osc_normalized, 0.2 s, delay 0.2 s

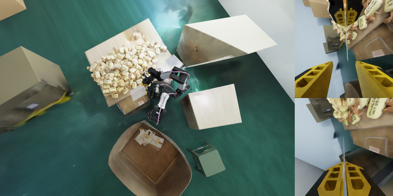R 296 100 210, 11 93 -36, -37 -30 -88, 1. L 184 124 258, 72 52 -46, -38 -25 -89, 49. Camera 56 230 1439, 8 -7 -99, -64 -77 0

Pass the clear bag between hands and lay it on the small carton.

[0.003, -0.001, -0.007, -0.006, 0.002, -0.005, 1.00, 0.040, 0.028, -0.030, -0.007, 0.001, -0.004, 0.08]
